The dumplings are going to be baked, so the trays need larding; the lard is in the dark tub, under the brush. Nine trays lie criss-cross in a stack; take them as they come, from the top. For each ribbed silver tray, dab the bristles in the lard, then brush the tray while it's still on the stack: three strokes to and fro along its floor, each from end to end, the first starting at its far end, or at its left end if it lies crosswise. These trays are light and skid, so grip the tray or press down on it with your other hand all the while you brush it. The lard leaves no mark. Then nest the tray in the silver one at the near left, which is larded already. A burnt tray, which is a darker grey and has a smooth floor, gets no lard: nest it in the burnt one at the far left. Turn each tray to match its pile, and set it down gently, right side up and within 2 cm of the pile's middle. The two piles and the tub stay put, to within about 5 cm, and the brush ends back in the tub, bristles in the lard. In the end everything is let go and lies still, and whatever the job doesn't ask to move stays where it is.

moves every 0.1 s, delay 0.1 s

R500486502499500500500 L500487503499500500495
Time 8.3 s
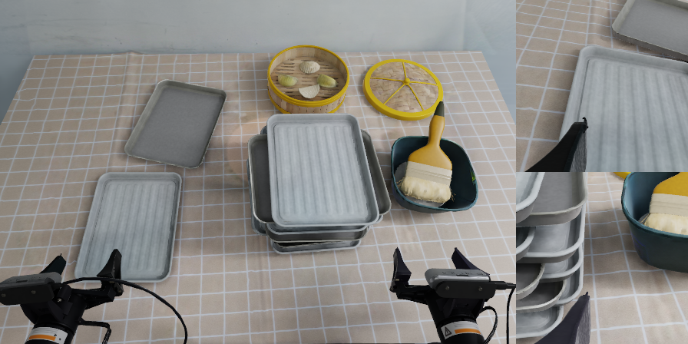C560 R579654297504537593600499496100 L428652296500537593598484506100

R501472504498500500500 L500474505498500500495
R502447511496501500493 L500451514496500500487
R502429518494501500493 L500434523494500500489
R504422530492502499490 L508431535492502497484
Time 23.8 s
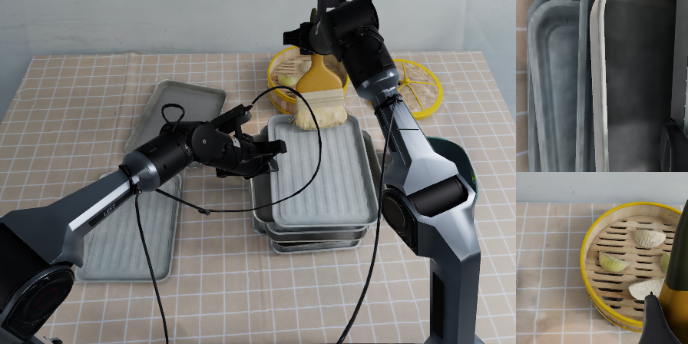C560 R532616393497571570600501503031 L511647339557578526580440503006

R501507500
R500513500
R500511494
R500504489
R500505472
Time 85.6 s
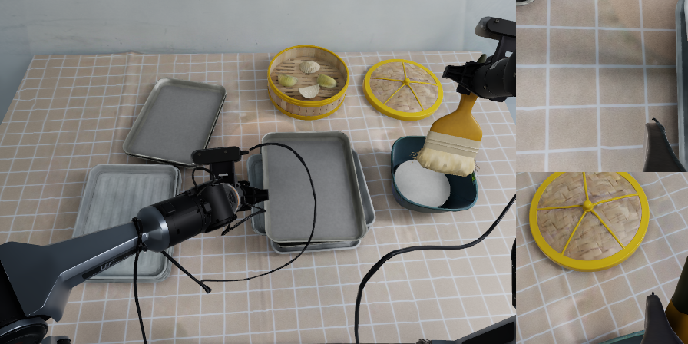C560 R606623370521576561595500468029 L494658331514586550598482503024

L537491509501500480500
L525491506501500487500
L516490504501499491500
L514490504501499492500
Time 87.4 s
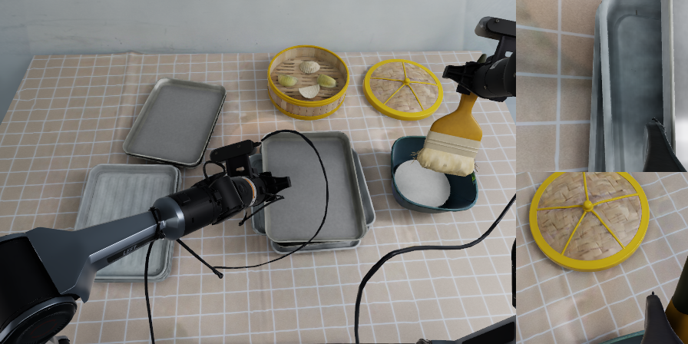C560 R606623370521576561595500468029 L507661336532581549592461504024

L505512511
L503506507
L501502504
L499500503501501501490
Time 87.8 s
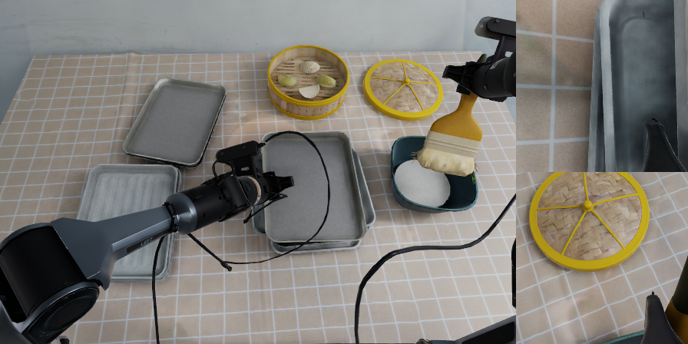C560 R606623370521576561595500468029 L509665339532581549592460505024

L499500502501501501490
L498500502501500501495
L498501501
L498501501
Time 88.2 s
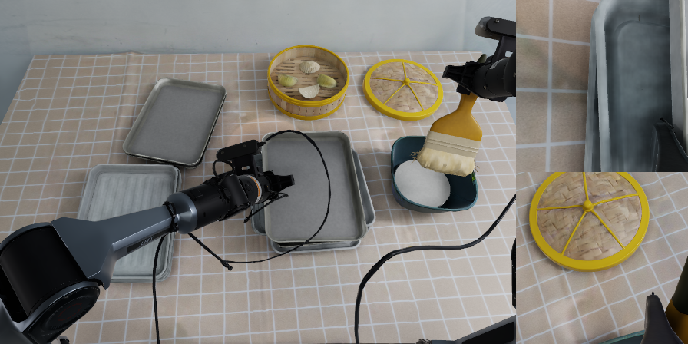C560 R606623370521576561595500468029 L509665339533580550592460504016

hold
L499501500500500501484
L499501500500500500484
L499502499500500501490
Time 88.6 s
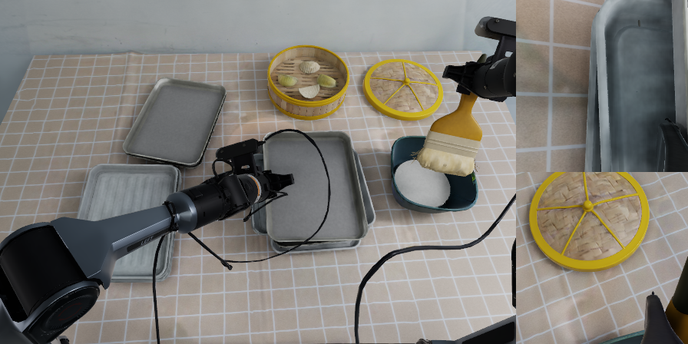C560 R606623370521576561595500468029 L509665340533580551592460504009

L499502498500501501493
L499502498500501501493
L499502499500501501493
L499502499
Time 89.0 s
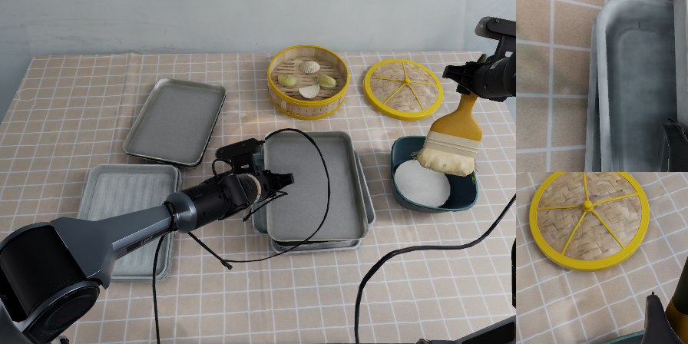C560 R606623370521576561595500468029 L509665340532580551591460504007

L499502499
L499494499
L499485499500501500493
L498479499
L499472499499499497495
L501474501500498496495
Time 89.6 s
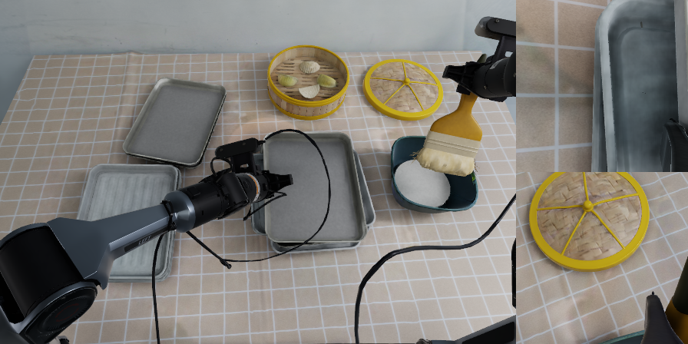C560 R606623370521576561595500468029 L508664339531581549593463502005

L503477502501498495495
L505479504502498494495
L506480504502498494495
L506480504502497494495
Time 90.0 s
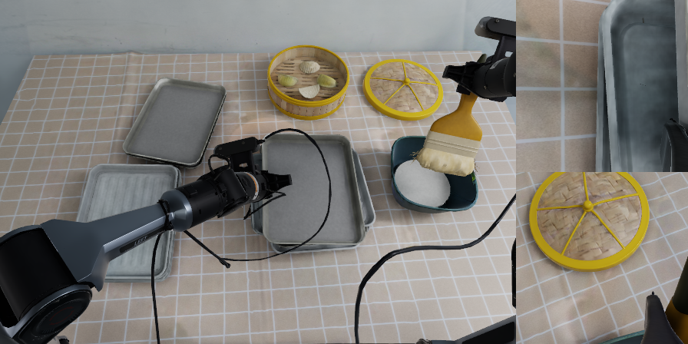C560 R606623370521576561595500468029 L507663338530582548593465502005

L506480504502497494495
L505482504502498495495
L504487503502499496495
L502494501
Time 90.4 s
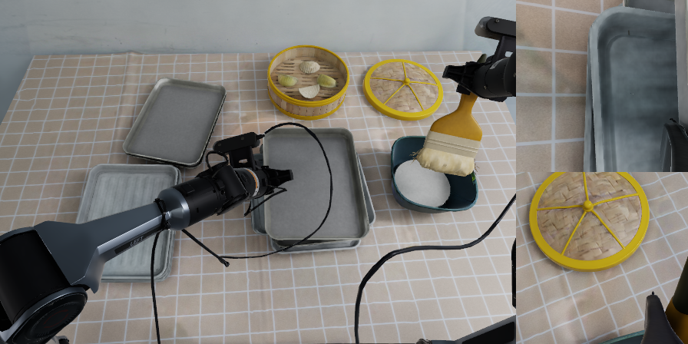C560 R606623370521576561595500468029 L508659339532581550592462503005

L502498500
L501500500
hold
hold
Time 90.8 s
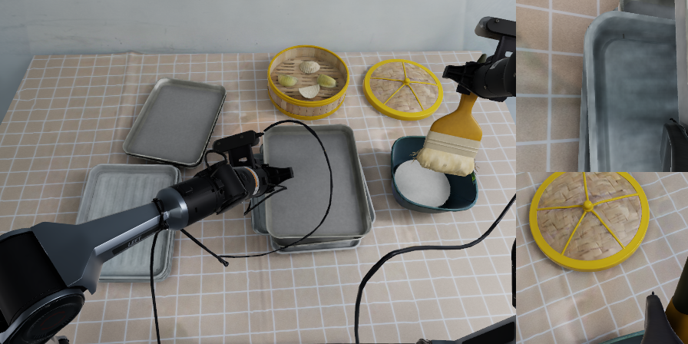C560 R606623370521576561595500468029 L508658339533580550592460504005

L489500509
L477500517
L462501526
L453503530500502501495
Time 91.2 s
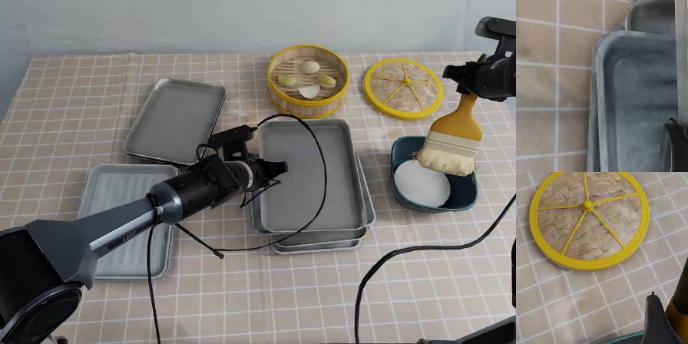C560 R606623370521576561595500468029 L504657343533579551591459504005

L453504529500504502495
L457504528500505502495
L459503528500506501495
L459502529500507501495
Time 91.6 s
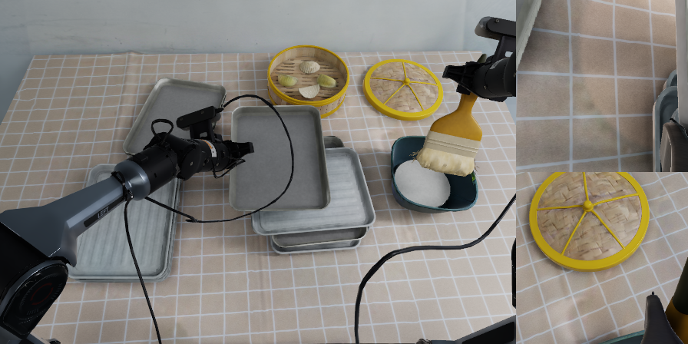C560 R606623370521576561595500468029 L489657354534580550591459502005

L454504535499508501495
L450506538498510502495
L444507542498512502495
L440507544498513501495
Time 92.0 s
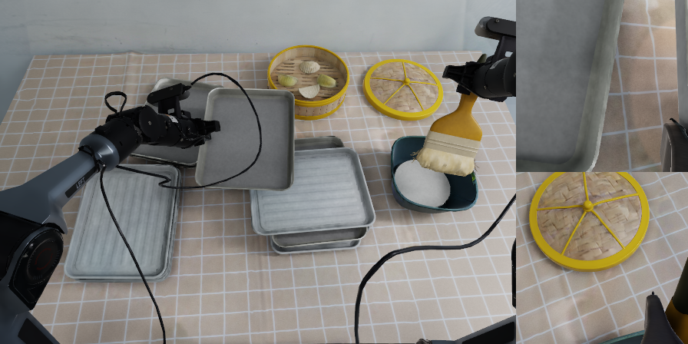C560 R606623370521576561595500468029 L472656368538579549591460494005

L439507545498513501495
L439507544497513500495
L442509540496511500495
L445512536496509499495
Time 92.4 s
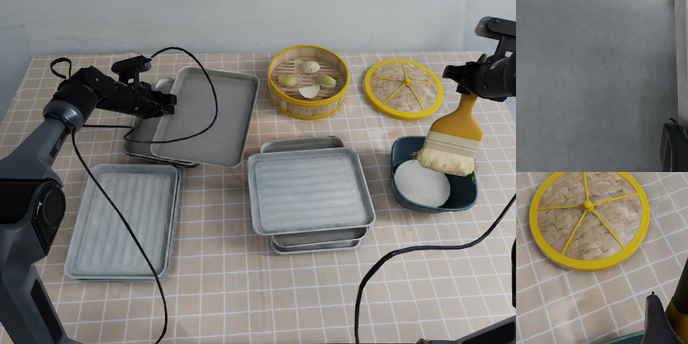C560 R606623370521576561595500468029 L449656386541579546591462484005

L453519529496507499495
L459525524496507499495
L475532513496505500495
L487536503495504501495
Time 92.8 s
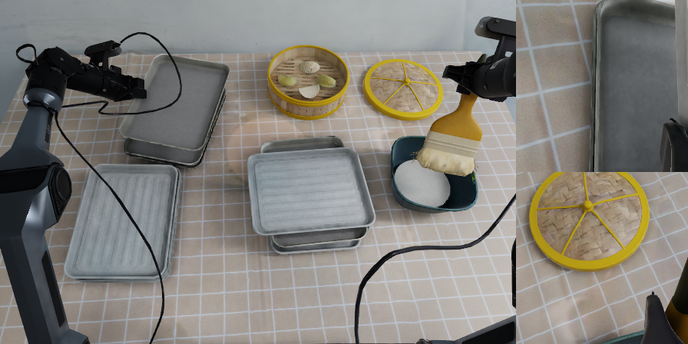C560 R606623370521576561595500468029 L432660399543579544590461480005

L497527497496504501495
L504516496497504500495
L505507496498503499495
L505504496498502499495
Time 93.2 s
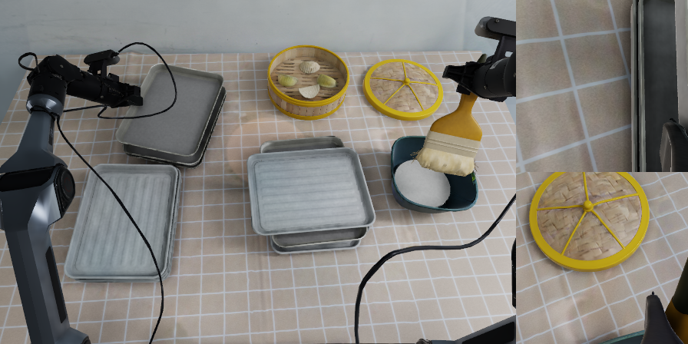C560 R606623370521576561595500468029 L428667400543580542590462480005

L505504496498502499495
L505504496498502499495
L505504496498502499495
L504504496
L504503497
L503503498
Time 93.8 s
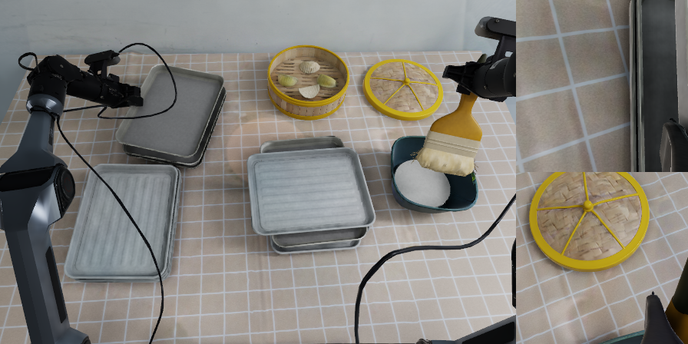C560 R606623370521576561595500468029 L429667399543581541590462480005

L503502499
L502501500
hold
hold
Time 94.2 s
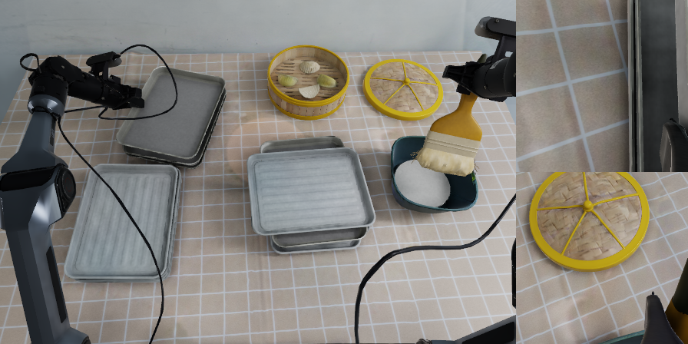C560 R606623370521576561595500468029 L429668399544581539590461479005

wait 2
L500504500
L500508500
L500510500
L500511501
L499508501
